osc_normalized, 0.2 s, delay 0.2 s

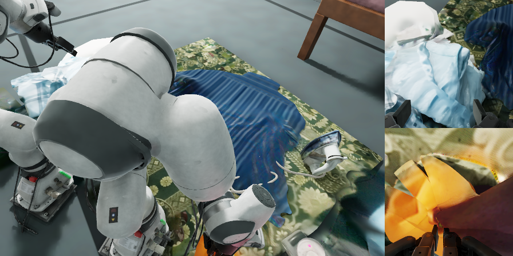R -20 -494 52, -38 19 -91, -47 -88 1, 11. L 355 284 410, 49 1 -87, -1 -100 -2, 89. Camera -140 -482 881, 57 26 -78, 41 -91 0

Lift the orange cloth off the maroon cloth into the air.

[0.077, 0.016, 0.018, 0.000, 0.000, 0.000, 1.00, 0.000, 0.000, 0.000, 0.000, 0.000, 0.000, -1.00]
